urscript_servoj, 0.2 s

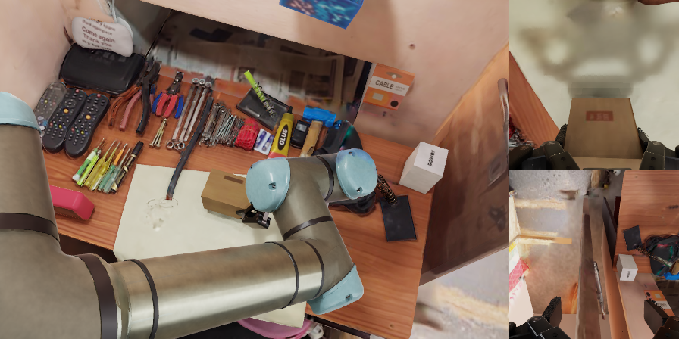R joints 45 -128 111 -94 -69 -41, 371 -355 434, 49 2 -87, -3 100 1, 87. L joints 38 -72 111 -100 -70 -147, 425 133 65, -2 58 -82, -100 -2 1, 68. Camera 131 18 909, 39 13 -91, 31 -95 0
servoj([0.7931, -2.2316, 1.9342, -1.6468, -1.2128, -0.7155]) # right
rq_move(2) # right
servoj([0.6590, -1.2479, 1.9334, -1.7537, -1.2182, -2.5725]) # left
rq_move(57) # left

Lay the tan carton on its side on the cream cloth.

servoj([0.6591, -1.2397, 1.9384, -1.7677, -1.2184, -2.5724]) # left
rq_move(173) # left
